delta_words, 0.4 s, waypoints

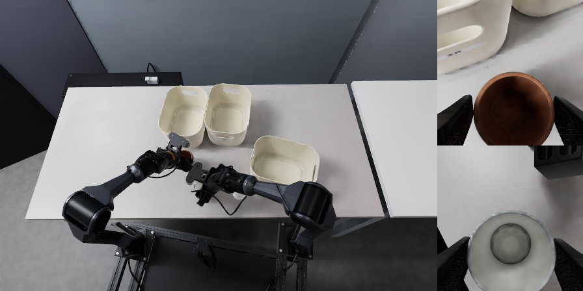R -68 940 319, -38 90 20, 48 1 88, 73. L -152 946 438, 28 84 47, 86 0 -51, 71. Camera 1045, -1 89 46, 100 2 0

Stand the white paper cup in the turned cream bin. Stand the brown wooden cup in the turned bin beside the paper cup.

R left 1 up 9 away 1 tipaway 1 tipleft 1 close 40 L right 1 up 8 away 2 tipaway 1 close 41
